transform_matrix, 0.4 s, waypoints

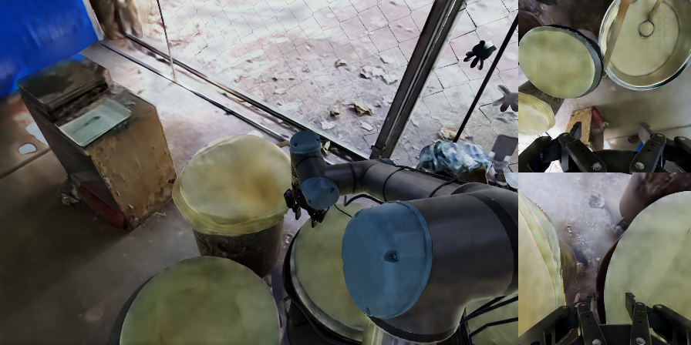R 526 -379 42, -13 -4 -99, -94 -31 14, 53. L 386 294 426, 49 0 -87, 1 100 1, 88. Camera 160 58 895, 54 -38 -75, -58 -82 0
right matrix: 0.315 -0.940 -0.130 0.526 -0.949 -0.312 -0.044 -0.379 0.001 0.138 -0.990 0.042; gripper: 0.053
left matrix: -0.870 0.006 0.493 0.386 0.010 1.000 0.004 0.294 -0.493 0.009 -0.870 0.426; gripper: 0.088

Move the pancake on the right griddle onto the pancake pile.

right matrix: 0.315 -0.940 -0.131 0.526 -0.949 -0.313 -0.042 -0.378 -0.001 0.138 -0.990 0.021; gripper: 0.052
